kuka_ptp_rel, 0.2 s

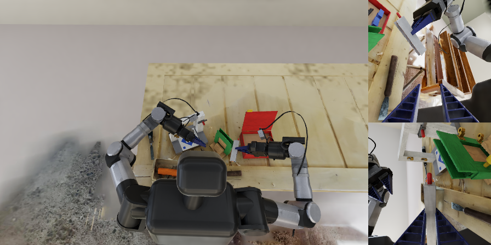R joints -2 -60 -20 -101 -123 82 -79, 327 -246 228, 30 86 -42, 4 -45 -89, 15. L joints -66 43 -41 -82 134 75 108, 320 -65 289, -39 -87 -29, -62 1 79, 32. Camera -134 11 1269, 51 3 -86, 2 -100 -2

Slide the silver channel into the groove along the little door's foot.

R: PTP_REL {A1 -4.79, A2 5.49, A3 2.62, A4 1.44, A5 -2.78, A6 5.80, A7 -11.27}
R: GRIP(0.0)
L: PTP_REL {A1 -0.76, A2 -1.45, A3 0.02, A4 1.91, A5 0.89, A6 1.07, A7 0.01}
L: GRIP(31.5)
